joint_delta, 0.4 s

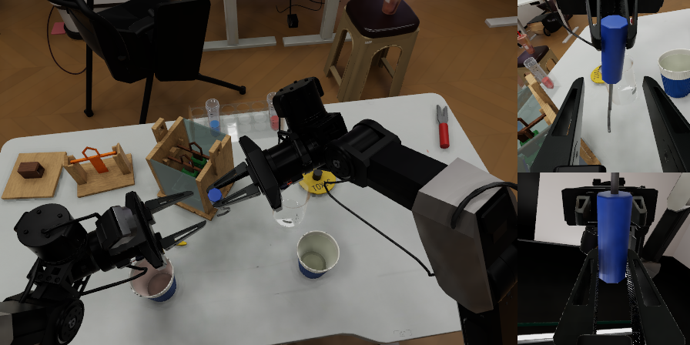R joints 29 127 -107 22 71 125, 335 33 233, -23 94 -25, -92 -29 -26, 20. L joints -18 106 -35 -67 -52 19, 329 75 209, 31 -95 0, -92 -30 -27, 45. Camera 74 13 688, 54 -9 -84, -16 -99 0

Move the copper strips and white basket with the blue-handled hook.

R500500500500500500480 L450550451487545492499
